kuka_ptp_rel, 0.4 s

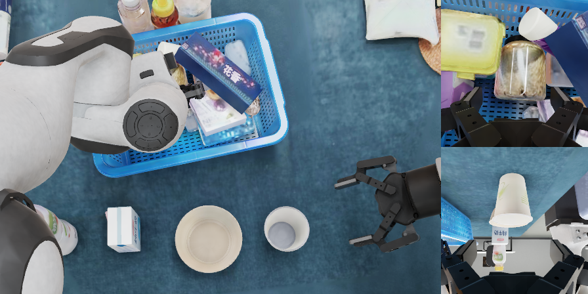R joints 11 2 -34 -155 52 105 -24, 303 -195 148, -10 86 -49, -99 -11 1, 85. L joints 6 25 -16 -128 96 171 -159, 560 91 77, 48 -1 -88, 20 -97 12, 80. Camera 161 22 1031, 29 -2 -96, -8 -100 0

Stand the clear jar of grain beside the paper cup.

R: GRIP(84.9)
L: PTP_REL {A1 0.31, A2 1.98, A3 -0.37, A4 1.61, A5 1.27, A6 -0.53, A7 -0.87}
L: GRIP(80.1)
